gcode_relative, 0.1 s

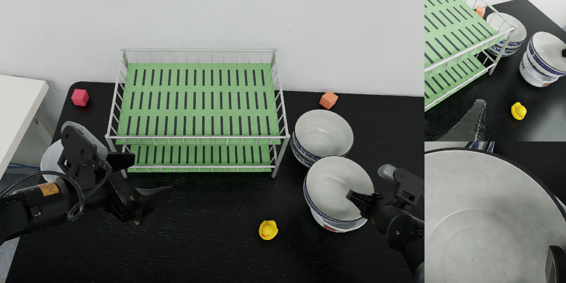R 276 -362 143, 58 -10 -81, -43 -88 -20, 6. L 225 85 364, 50 -73 -46, -69 -66 30, 100. Camera -12 -17 859, 52 0 -85, 1 -100 1

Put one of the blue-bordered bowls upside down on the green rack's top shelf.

T1 G91 G1 X-1.6 Y13.3 Z5.4 A1.7 B-2.4 C0.4 S0.0
T2 G91 G1 X2.9 Y-10.6 Z7.4 A-0.9 B0.8 C-2.2 S100.0
